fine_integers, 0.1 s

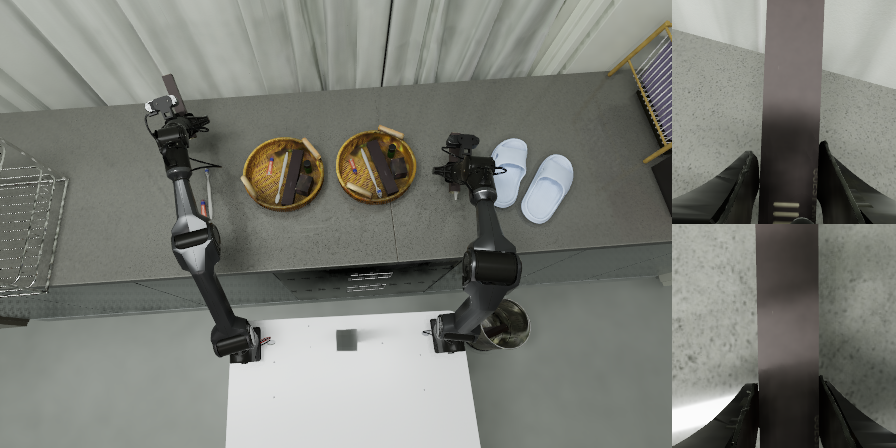R 430 -346 57, 41 -5 -91, -14 -99 -1, 28. L 618 432 131, 73 21 -65, 29 -96 1, 27. Camera -43 -8 1017, 33 2 -94, -5 -100 -3
43046,-34602,5742,30442,-2249,6561,2756,61790,43249,13066,-27214,-4041,-12594,2730

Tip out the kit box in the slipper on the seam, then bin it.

43886,-34410,4983,29482,-1901,9468,2500,61790,43249,13070,-27193,-4036,-12615,2518
